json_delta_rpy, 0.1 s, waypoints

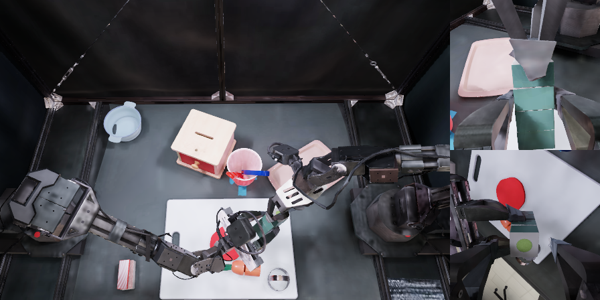R -19 -146 168, -25 42 -87, 44 -75 -49, 60. L -32 -123 135, 48 -83 -27, -87 -50 -1, 36. Camera -230 -25 937, 45 2 -89, 0 -100 -2

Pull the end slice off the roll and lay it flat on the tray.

{"right": {"position": {"x": -0.9, "y": 2.0, "z": -5.7}, "rotation": {"roll": 0.0, "pitch": -0.4, "yaw": 0.1}}, "left": {"position": {"x": -0.4, "y": 0.5, "z": -0.2}, "rotation": {"roll": 0.0, "pitch": -0.5, "yaw": 0.0}, "grip": 0.01}}
